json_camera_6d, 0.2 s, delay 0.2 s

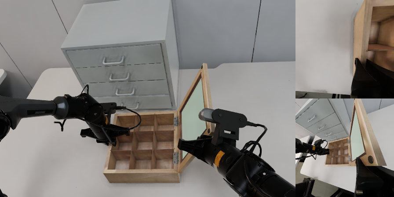R 135 106 615, -13 -8 99, 97 21 14, 11. L -123 148 860, 18 58 80, 98 -6 -18, 12. Camera 779, -18 -65 -74
{"right": {"position": [0.135, 0.106, 0.615], "rotation": [0.222, -0.974, -0.049, 0.967, 0.213, 0.143], "gripper": 0.011}, "left": {"position": [-0.123, 0.148, 0.860], "rotation": [0.058, -0.815, 0.577, 0.982, -0.059, -0.181], "gripper": 0.012}}

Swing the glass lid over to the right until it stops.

{"right": {"position": [0.136, 0.108, 0.616], "rotation": [0.238, -0.970, -0.038, 0.963, 0.231, 0.136], "gripper": 0.035}, "left": {"position": [-0.123, 0.149, 0.860], "rotation": [0.056, -0.815, 0.577, 0.982, -0.060, -0.181], "gripper": 0.036}}
